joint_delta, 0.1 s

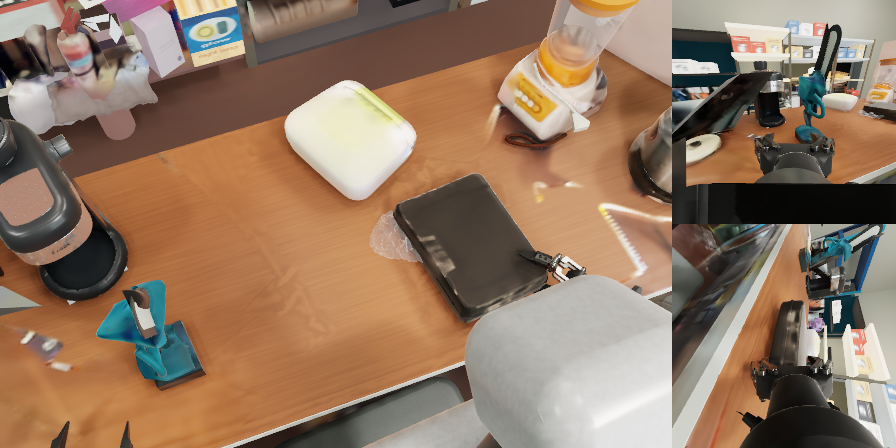R joints 7 -45 -90 134 -41 18 23, 284 -294 52, 80 48 -37, 32 18 93, 89. L joints 93 -68 -103 -119 -23 32 77, 293 448 123, 88 -37 -29, -39 -92 -1, 89. Camera 14 179 1172, 39 -16 -91, -39 -92 0

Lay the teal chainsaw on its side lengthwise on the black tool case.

R465464551516518526456501
